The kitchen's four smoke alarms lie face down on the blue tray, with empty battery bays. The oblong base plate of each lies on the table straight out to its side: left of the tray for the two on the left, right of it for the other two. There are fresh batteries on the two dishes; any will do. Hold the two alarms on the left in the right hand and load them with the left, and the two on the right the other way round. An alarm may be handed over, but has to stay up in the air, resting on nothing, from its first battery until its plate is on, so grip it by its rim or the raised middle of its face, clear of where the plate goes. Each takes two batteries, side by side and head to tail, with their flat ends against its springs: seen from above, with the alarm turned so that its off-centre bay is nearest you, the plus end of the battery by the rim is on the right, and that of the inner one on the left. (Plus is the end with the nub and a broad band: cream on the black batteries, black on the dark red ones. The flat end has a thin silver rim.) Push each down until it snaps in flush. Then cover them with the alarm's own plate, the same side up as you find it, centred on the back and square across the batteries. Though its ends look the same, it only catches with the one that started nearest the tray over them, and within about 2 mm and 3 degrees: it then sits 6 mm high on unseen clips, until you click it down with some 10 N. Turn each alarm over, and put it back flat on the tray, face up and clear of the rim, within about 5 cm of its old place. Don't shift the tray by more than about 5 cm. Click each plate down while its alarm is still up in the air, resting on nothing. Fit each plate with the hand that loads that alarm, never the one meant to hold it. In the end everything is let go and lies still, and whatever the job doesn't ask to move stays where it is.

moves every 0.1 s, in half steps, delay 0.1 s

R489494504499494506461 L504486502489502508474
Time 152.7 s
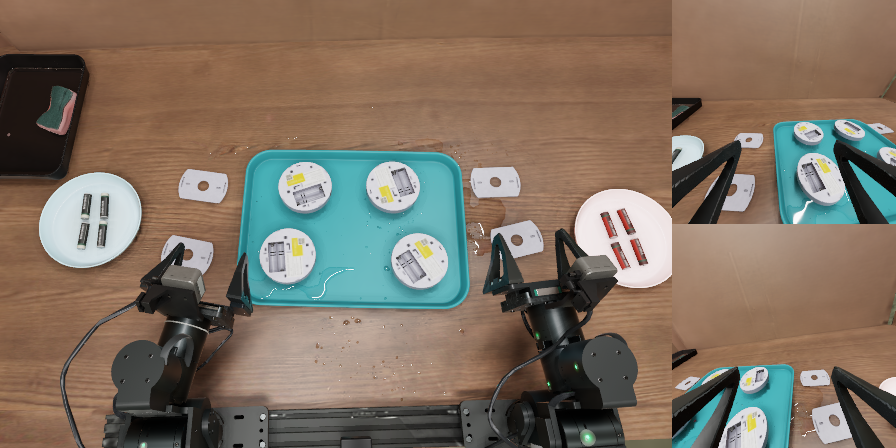C570 R564650301484502599597519515093 L456658296519512598598495482093

R478486505497486514461 L508470502480504514474
R454474513491470531482 L516428521459514533488
R431456517489456546500 L520384541451522549500
R411442523482442560500 L530384579445534562500
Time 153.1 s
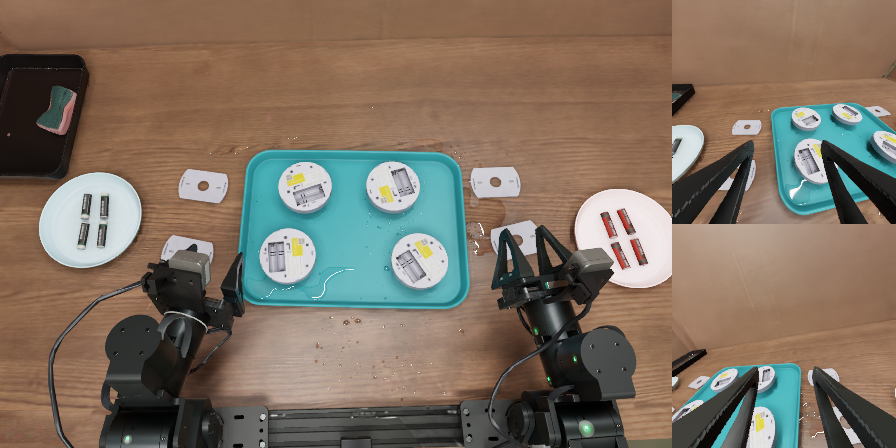C570 R561650303477503597594527521055 L458656296521536591598497478068

R400438527475434568500 L535400606447544567500
R397452527466428570500 L543444630444554568500
R396464525459426569500 L550474643447562567500
R403480521450424565500 L558516640449568562500
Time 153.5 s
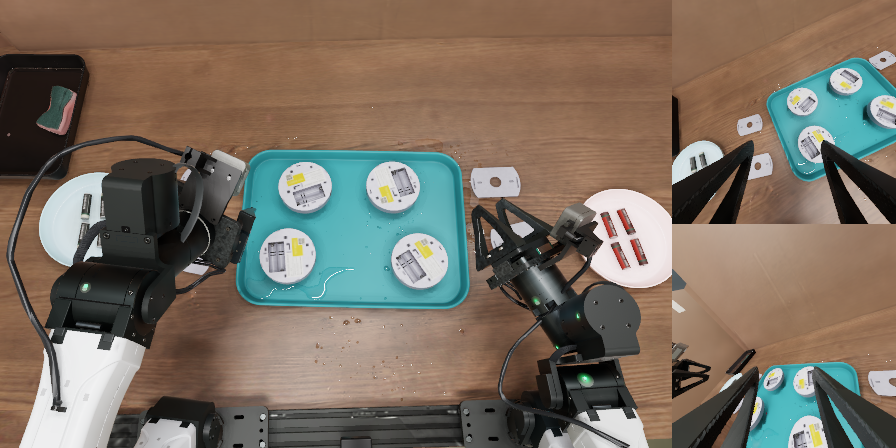C570 R547644309448502585571557541055 L465647312521578559587512453068

R406490518445424562500 L562542633453572555500
R416508512441424556500 L561572612455572547500
R423524507435424550500 L561596597457570541500
R436538495435426542500 L554614571462564532500
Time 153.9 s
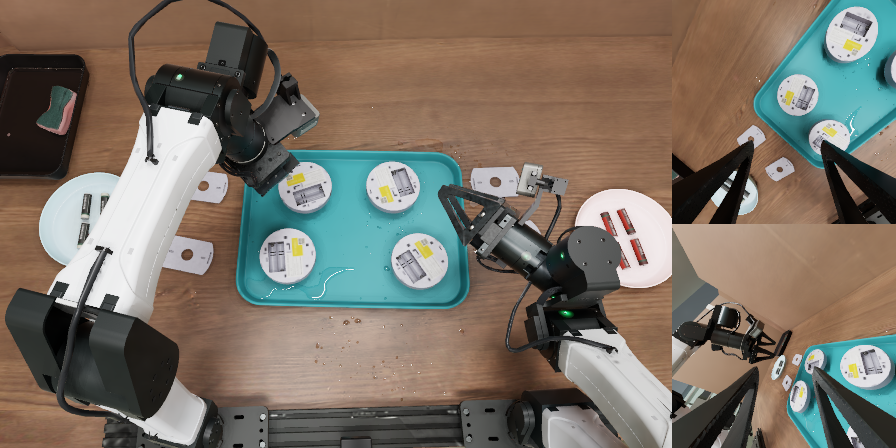C570 R534646315421502561533585540055 L475659331510598519561509421068

R447548490436428535500 L548626552468558524500
R464540482447442525500 L528600534484540514500
R478530482458456517500 L514572520496524507500
R489508486476472508500 L505530513504512502500
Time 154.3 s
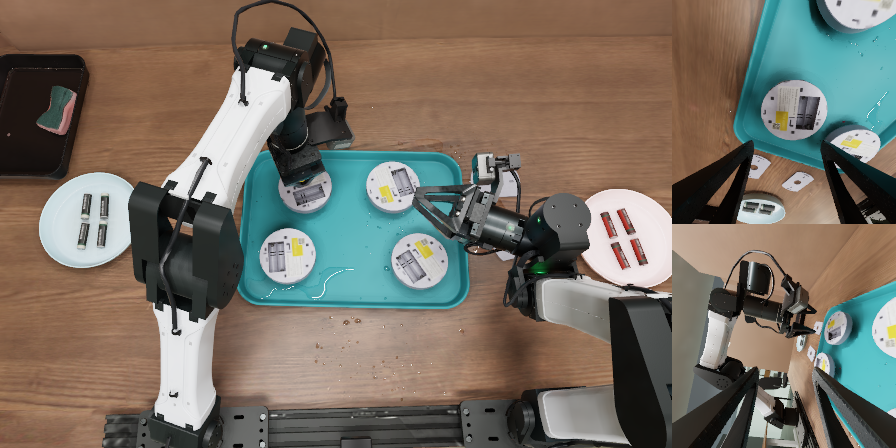C570 R526656316406501533507598519055 L482679338499600498538498408068

R494496495488484505500 L501516503499506502500
R498490499497492501500 L501510498
R500490504 L503508499
R502490505 L503508499
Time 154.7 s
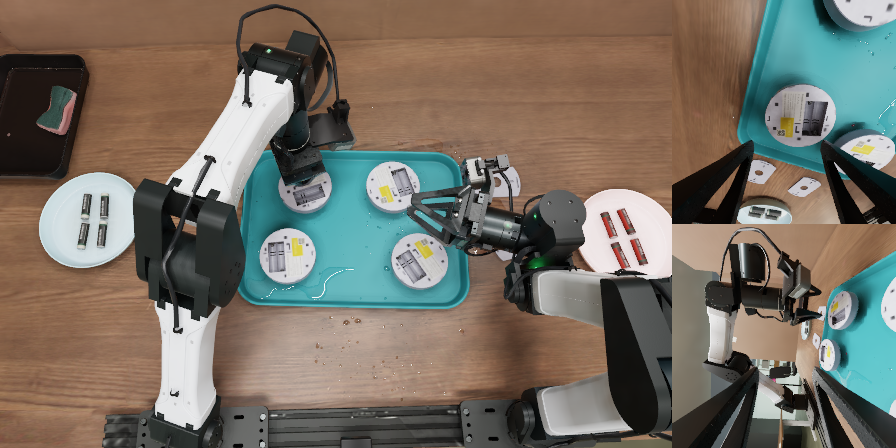C570 R525657314403500525503599510055 L482681339499600499536500407068

R501484507508498502500 L503508499
R502486505506498501500 L503508499
R501494503 L503508499
L503506499
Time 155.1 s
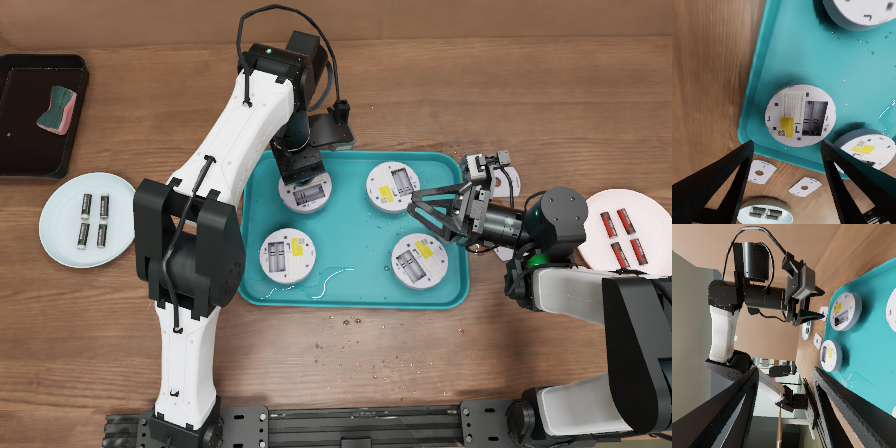C570 R525656314403500524503599512055 L482681339499600499535500406068

L503504499
hold
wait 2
L504516506501502498500
L507532508
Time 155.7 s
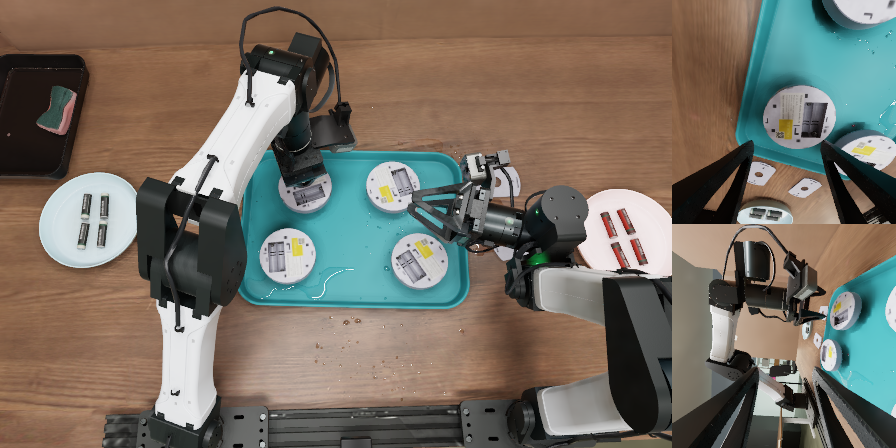C570 R525656314403500524503599511055 L482682339498600499534499406068

L504532504
L503536495
L501534494
L501534494
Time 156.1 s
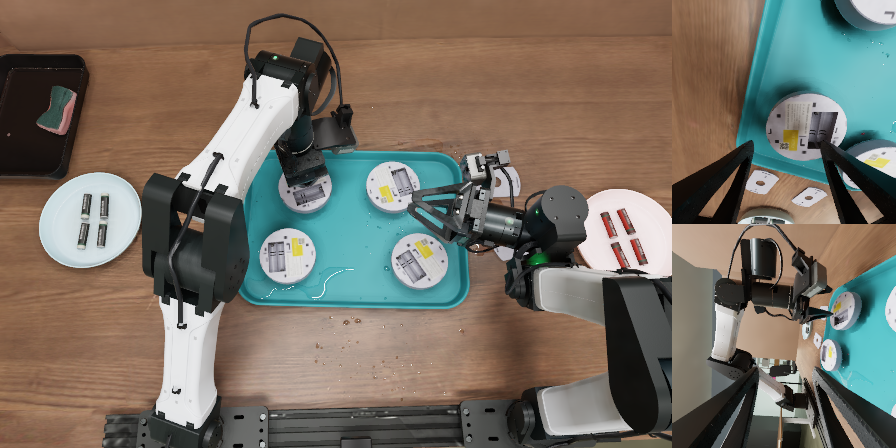C570 R525656314403500524503599511055 L483687341499600500534500406068

L501530494
L501528494
L501522494
L499522493
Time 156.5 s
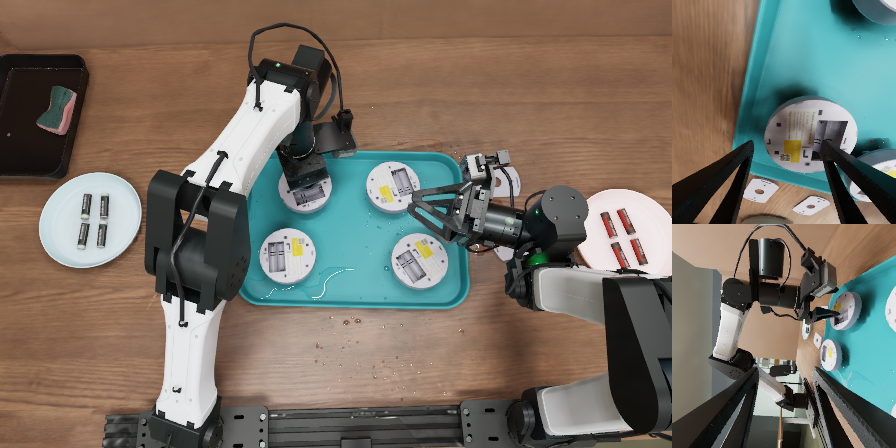C570 R525656314403500524503599511055 L483691341499600500534500406068

L501522494
L499522493
L500518491
L500512491
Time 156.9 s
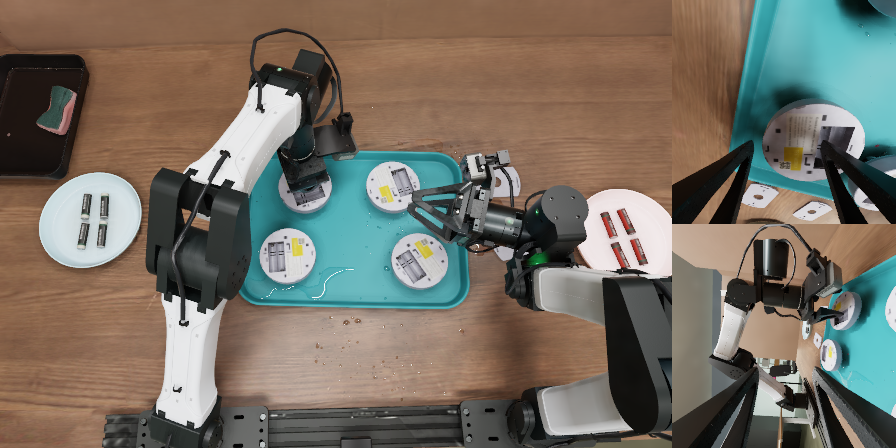C570 R525656314403500524503599511055 L483693341499600500534500406068

L501508494
L501508494
L501508494
L501506494
L502504496498500499460
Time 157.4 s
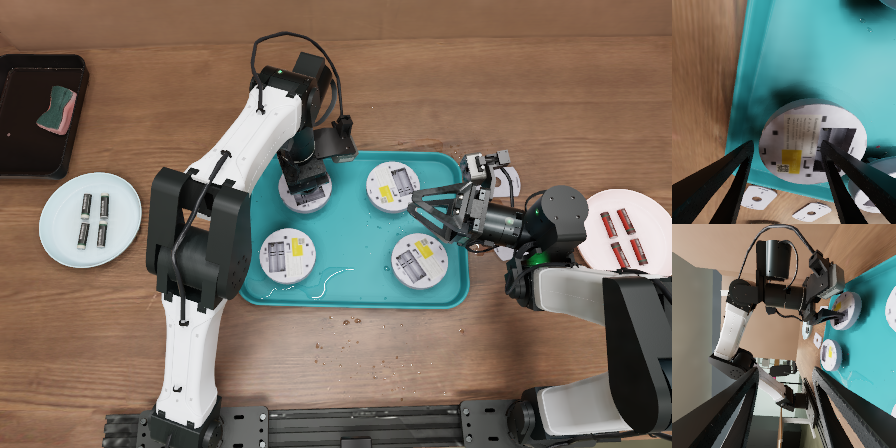C570 R525656314403500524503599511055 L483694340499600499534500406068

L501502498499500497460
L501500498499500497460
L501500498499500497460
L501500498499500497460
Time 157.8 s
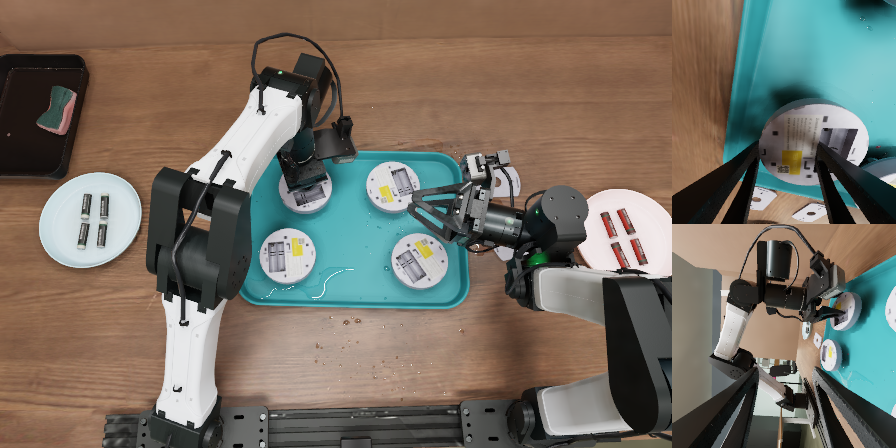C570 R525656314403500524503599511055 L483694340499600499534500406053

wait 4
L503476499
L503452499
L498400495505520498490
L492352498517540497490
R488504507 L482338491533574496490
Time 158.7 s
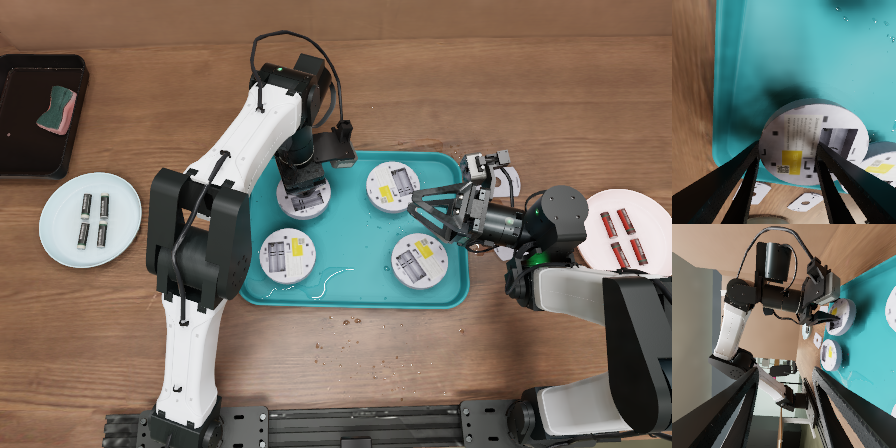C570 R525656314403500524503599511055 L482692336498600493532494405053

R475506514 L475332483546602492490
R450516524 L475354474539592497490
R426530533 L477390473527572504490
R410540534 L481436488515542505490
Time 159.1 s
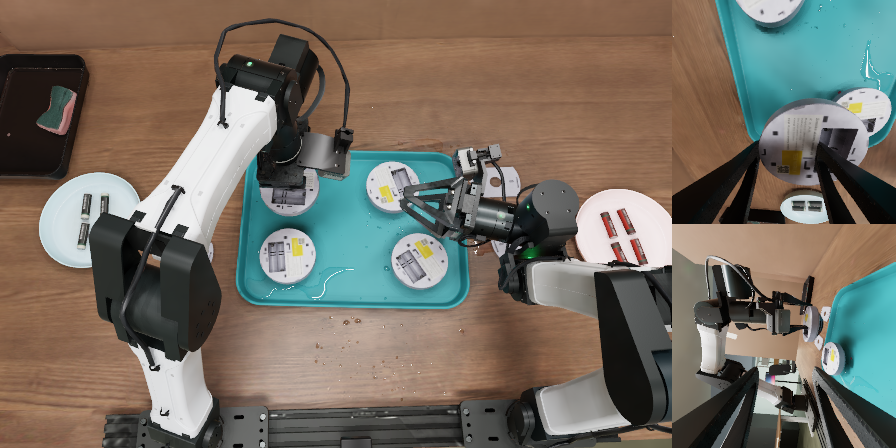C570 R520656316402499522502599513055 L480671331503600507488508401053

R405544535497508501500 L484460497511522505490
R406546532497510501500 L487464500509510504490
R409550526496512500500 L486462502510504503490
R432542520495512497500 L486462502510500503490
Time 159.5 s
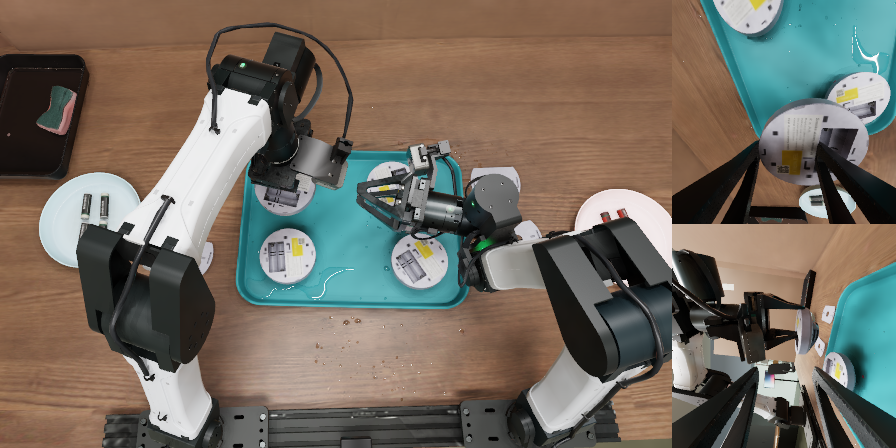C570 R504661320402499520502599514055 L479669330503600509474509404053

R452534516496510498500 L487462503510500503490
R475522514498510499500 L487466505510498503490
R487522509496508498500 L490472506508498502490
R494518504 L492484507506498501490
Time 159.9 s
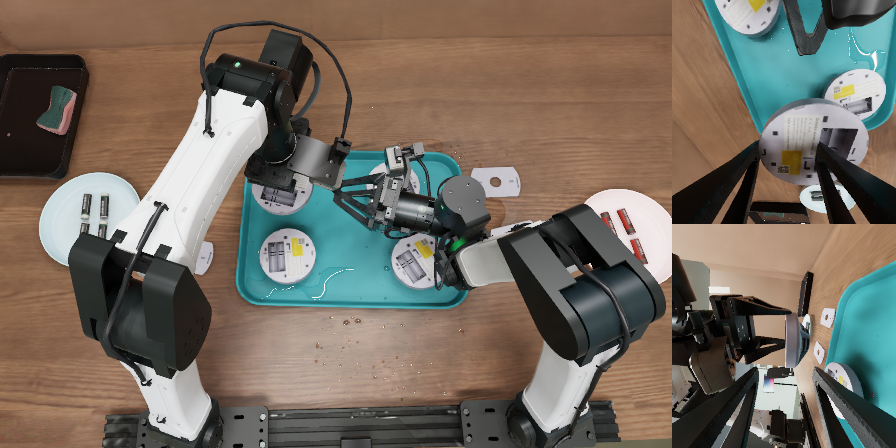C570 R497664322403499523502599513055 L479666329503599511474511404053

R495516502 L496490507
R496516500 L501492507
R494516499 L502494505
R494516499 L504494506
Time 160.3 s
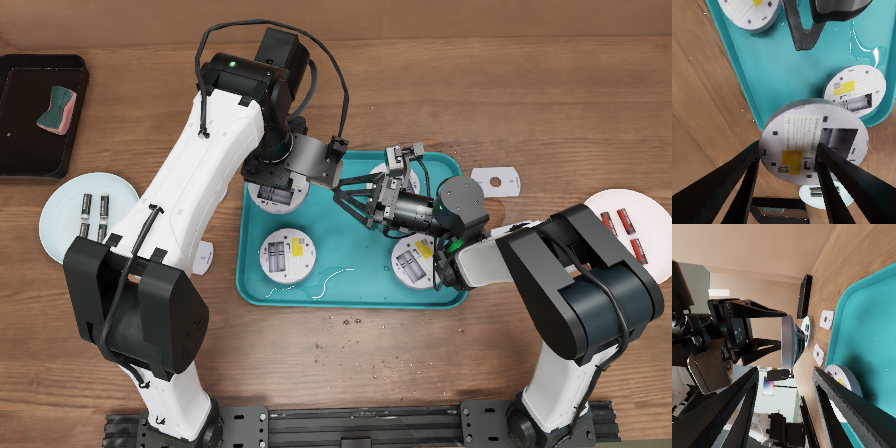C570 R497665322403500524503599512055 L478665329502599512474512404053

R496510498 L503494504
R500504500 L501496503
hold
hold
